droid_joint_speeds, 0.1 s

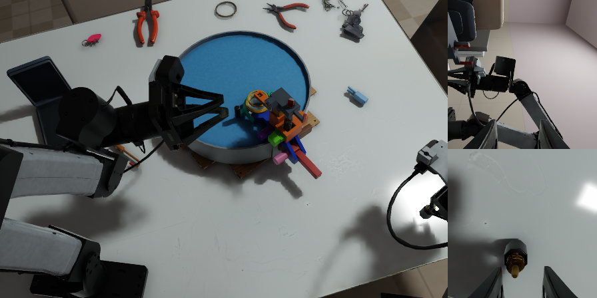R joints -7 65 33 -47 -11 -52, 192 -292 56, 19 16 -97, 72 -70 3, 30. L joints -14 81 16 81 62 -106, 239 89 238, 23 -97 12, 2 13 99, 31. Camera -88 -1 737, 46 12 -88, 13 -99 -7

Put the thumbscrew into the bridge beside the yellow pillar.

[0.03, 0.08, -0.06, 0.15, 0.00, 0.03, 0.68, 0.00, 0.00, 0.00, 0.00, 0.00, 0.00, 0.70]
